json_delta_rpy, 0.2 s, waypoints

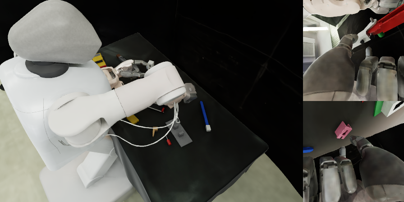R 579 -108 65, 30 40 -87, -80 60 0, 24, tips -45 -80 198, -41 -111 196, -22 -78 97, -3 -80 91, 16 -85 80. L 407 22 223, 51 -86 -4, 86 51 -4, 38, tips -46 74 197, -44 120 197, -25 78 97, -3 80 93, 15 86 83. Camera -18 -594 950, 36 49 -79, 80 -61 -1

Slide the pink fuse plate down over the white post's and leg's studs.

{"right": {"position": {"x": 2.7, "y": 2.7, "z": -4.2}, "rotation": {"roll": 0.3, "pitch": -0.3, "yaw": -0.1}, "grip": 0.62, "thumb": {"thumb_x": -4.6, "thumb_y": 8.2, "thumb_z": 2.3}, "index": {"index_x": -3.9, "index_y": -10.5, "index_z": 3.0}}, "left": {"position": {"x": -0.1, "y": -0.1, "z": 0.2}, "rotation": {"roll": 0.0, "pitch": 0.0, "yaw": 0.1}, "grip": 0.41, "thumb": {"thumb_x": 0.0, "thumb_y": 0.1, "thumb_z": 0.0}, "index": {"index_x": 0.0, "index_y": -0.1, "index_z": 0.0}, "middle": {"middle_x": 0.0, "middle_y": 0.0, "middle_z": -0.1}}}
